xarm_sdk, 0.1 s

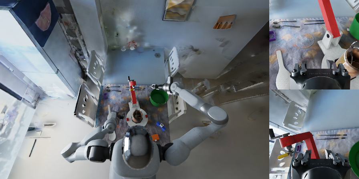R 589 -125 312, 40 62 -67, 19 -78 -60, 41. L 381 136 151, 63 -20 -75, -18 -98 10, 55. Camera -87 26 1425, 50 -1 -87, 3 -100 2
right.set_servo_cartesian([589.0, -124.5, 312.5, -138.3, -25.4, -7.3])
right.set_gripper_position(343)
left.set_servo_cartesian([380.9, 136.4, 151.1, 172.1, -40.7, -5.2])
left.set_gripper_position(458)

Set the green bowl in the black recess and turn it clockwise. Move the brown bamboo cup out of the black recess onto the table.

right.set_servo_cartesian([585.5, -142.4, 298.2, -140.1, -24.1, -9.4])
right.set_gripper_position(354)
left.set_servo_cartesian([377.8, 121.7, 157.9, 171.2, -39.2, -5.1])
left.set_gripper_position(402)
